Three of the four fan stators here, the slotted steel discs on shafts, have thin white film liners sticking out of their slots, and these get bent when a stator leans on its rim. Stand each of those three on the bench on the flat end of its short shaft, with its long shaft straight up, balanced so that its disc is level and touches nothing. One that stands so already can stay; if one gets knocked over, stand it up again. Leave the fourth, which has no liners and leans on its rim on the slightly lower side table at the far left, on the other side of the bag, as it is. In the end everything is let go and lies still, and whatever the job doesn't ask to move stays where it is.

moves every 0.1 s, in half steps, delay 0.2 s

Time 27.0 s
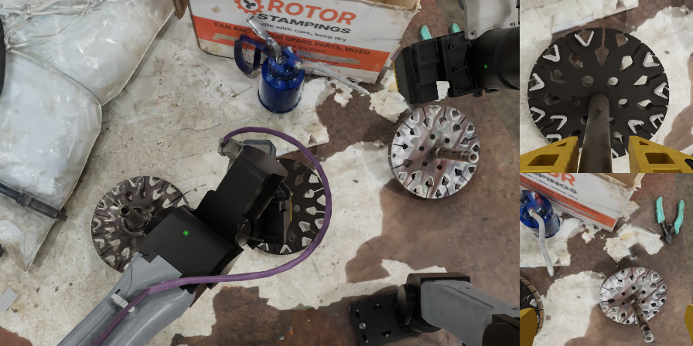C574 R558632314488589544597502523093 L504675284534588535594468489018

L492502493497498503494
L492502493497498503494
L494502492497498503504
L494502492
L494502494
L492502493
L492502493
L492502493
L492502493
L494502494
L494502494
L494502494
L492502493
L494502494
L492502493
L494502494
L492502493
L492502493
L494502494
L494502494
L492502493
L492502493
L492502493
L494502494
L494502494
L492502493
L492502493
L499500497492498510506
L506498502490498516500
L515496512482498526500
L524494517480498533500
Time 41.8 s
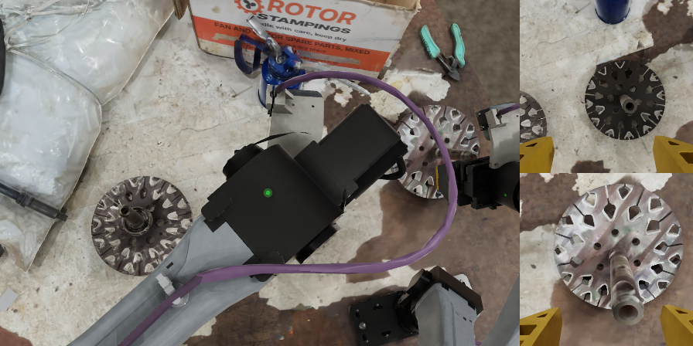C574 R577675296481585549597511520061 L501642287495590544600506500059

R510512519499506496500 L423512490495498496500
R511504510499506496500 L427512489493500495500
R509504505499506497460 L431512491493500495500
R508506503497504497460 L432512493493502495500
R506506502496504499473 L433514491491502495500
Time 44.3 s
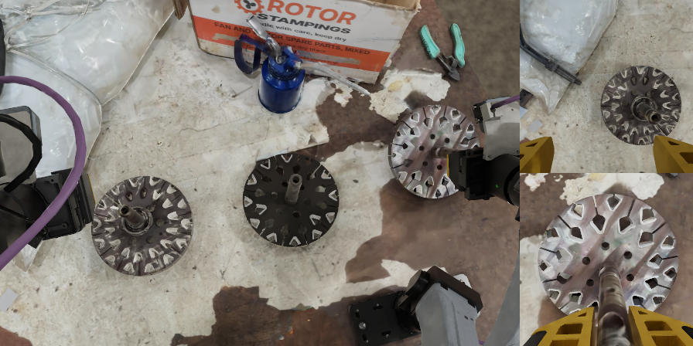C574 R578677299483585551598509517017 L438636279489592538597502523059

R502506501 L514508514499508491500
R502506501 L512508513499508491500
R502506501 L512508513499508491500
R502506501 L512508513498508493500
R502506501 L512508513498508493500
R502506501 L512508513498508493500
R502506501 L512508515500508494500
R502506501 L512508515500508494500
R502506501 L512508515500508494500
R502506501 L512508515500508494500
R503506499 L512508515500508494500
R502506501 L510508514500506494500
R502506501 L508508513500504494500
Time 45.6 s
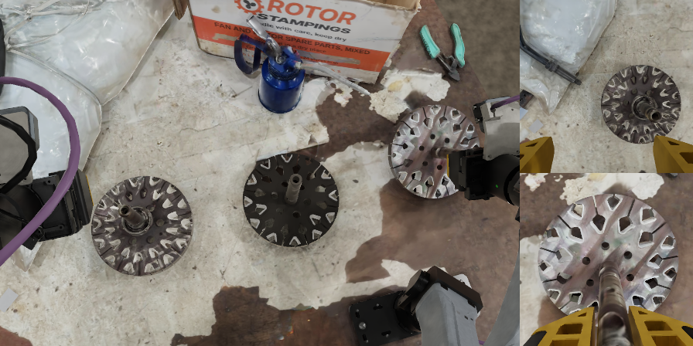C574 R578677299483585551598509517017 L439636279491592538598501521059

R502506501 L504506512
R502506501 L502506511
R502506501 L500506511
R502506501 L500506511
R502506501 L500506511
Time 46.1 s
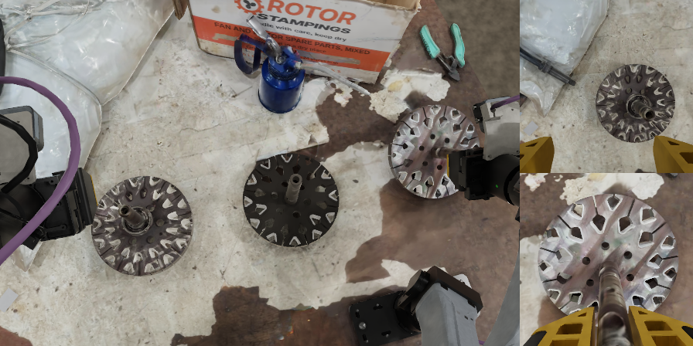C574 R578677299483585551598509517017 L440636279493592538598499520059

R502506501 L499506510
R502506501 L499506510
R502506501 L500506511
R502506501 L499506510
R500504506489502496500 L499506510
R497502514483502494500 L499506510
R494496528471502492500 L499506510
R496492537463504489500 L499506510
R499494527471504492500 L499506510
R498498523473506493500 L499504508
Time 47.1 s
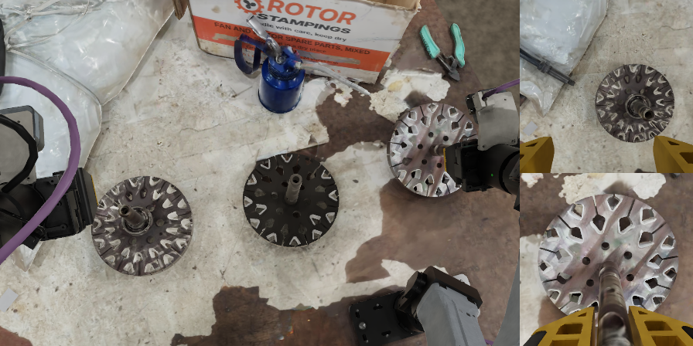C574 R577675304487591539598506518017 L440636280494592538598499519059

R499506515470508494500 L500504506
R498506516467506491500 L499502504
R501506509475506493500 L499502502
R501510503477506492500
R501510503477504494500
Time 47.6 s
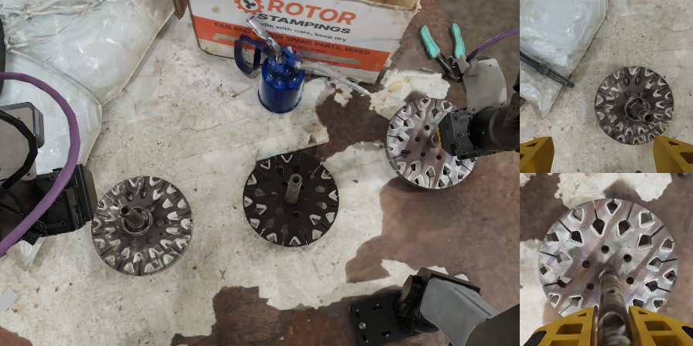C574 R575674309490596527598505517017 L440636280494592538598499519059

R501512504475504493500
R501512504475504493500
R499514502475504493500
R501514498477504494500
R503514492480502495500
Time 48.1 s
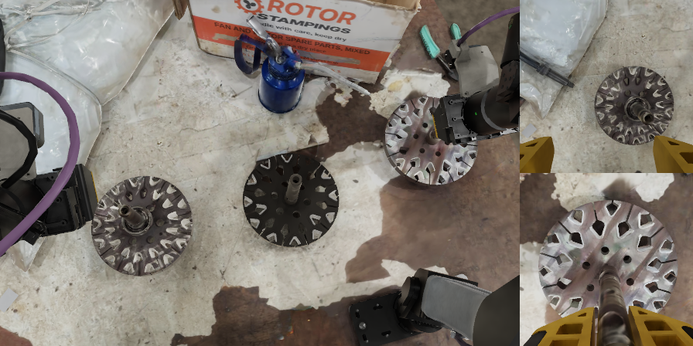C574 R575674312493598519599504516017 L440636280494592538598499519059

R504514489484502497500
R504514489486502497500
R504514489486502497500
R505514487486502497500
R505514487486502497500
R505514487486502497500
R505514487486502497500
R505514487486502497500
R501510490486502497500
R501506492486502497500
R501506492486502497533
R501506490489502496533
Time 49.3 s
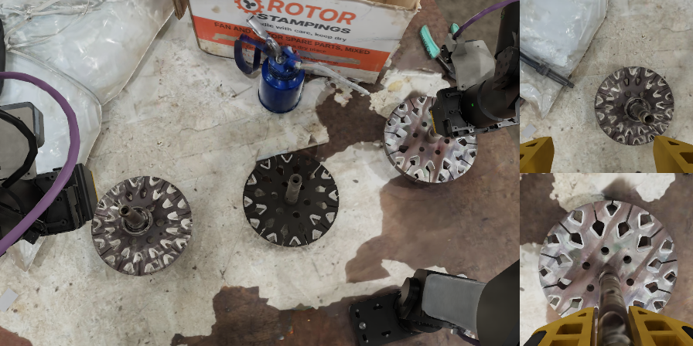C574 R574674313494599516599504515024 L440637280494592538598499519059

R501502490491502497519
R503498492493502495500
R501498490492500497500
R501498492494500498500
R502452488499500497500
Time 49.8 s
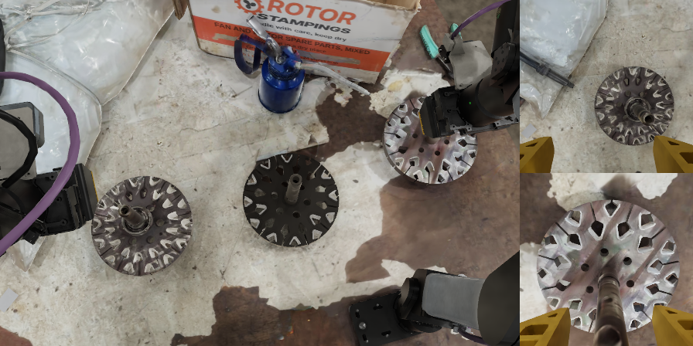C574 R574675313494599514599504514050 L440637280494592538598499519059

R503406484504500499500
R505366480519500500508
R504350472531500502508
R498366459535498508507
R494384462537496511500
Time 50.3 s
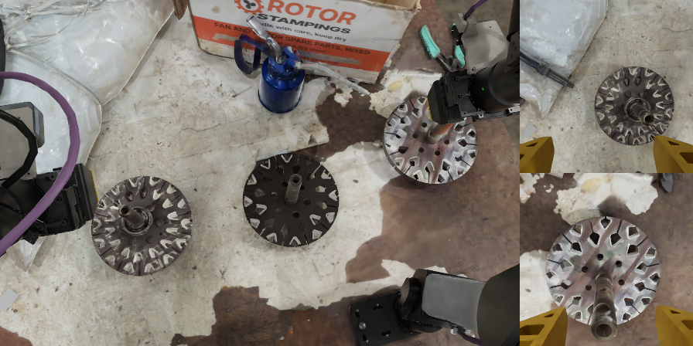C574 R575660315496596526599501514057 L440637280494592538598499519059

R491428471523494508500
R488462479510494508500
R489482488502494505500
R494486487501494503500
R496488488
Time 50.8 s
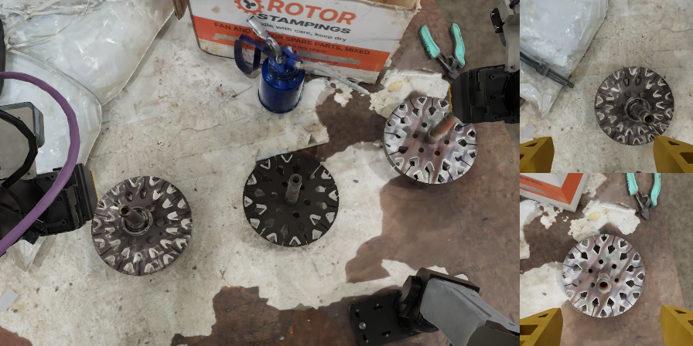C574 R575647312492591541599503513060 L440637280494592538598499519059

R496488486
R498488487
R498488487
R498488487
R498488487
R498488487
R498488489
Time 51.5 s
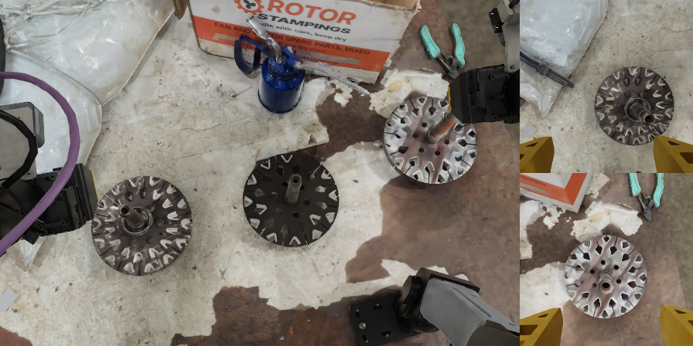C574 R575647312491591541599503514060 L440637280494592538598499519059

R496488492
R497488497
R499494497
hold
hold
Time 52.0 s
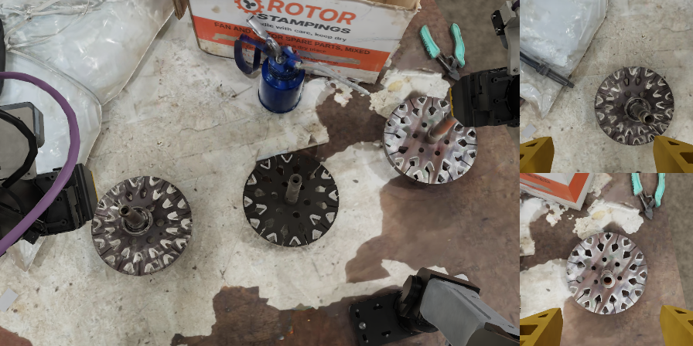C574 R575646310491591541599503516060 L440637280494592538598499519059

hold
hold
hold
hold
hold
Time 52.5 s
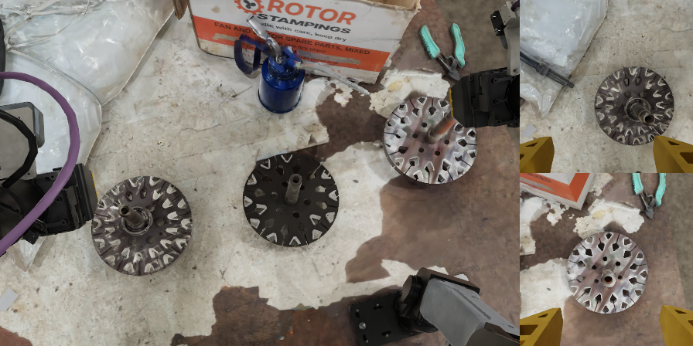C574 R575646310490591541599503516060 L440637280494592538598499519059

hold
hold
hold
hold
hold
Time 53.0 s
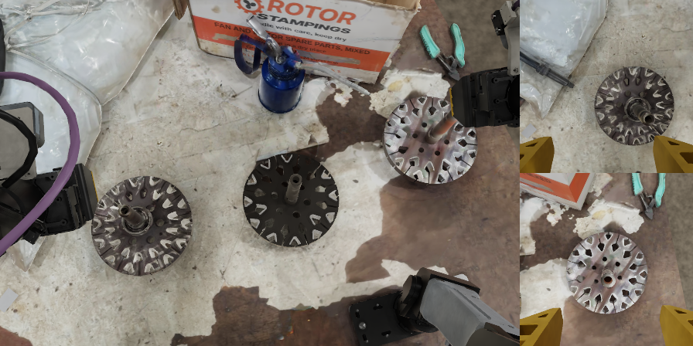C574 R575646310491591541599503516060 L440637280494592538598499519059

hold
hold
hold
hold
hold
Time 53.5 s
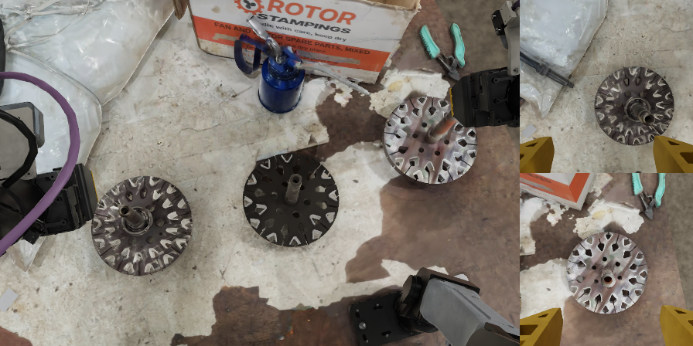C574 R575646310491591541599503516060 L440637280494592538598499519059

done
